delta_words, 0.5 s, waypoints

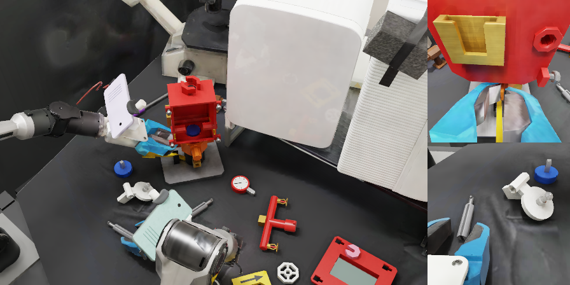R -194 1099 599, -73 51 46, 54 1 84, 36. L -104 1024 828, 84 50 19, 22 0 -97, 10. Camera 1119, 0 78 63, 100 0 0

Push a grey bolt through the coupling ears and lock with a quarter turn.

R right 1 down 6 near 1 tipright 1 close 1 L down 1 tipaway 0 close 10
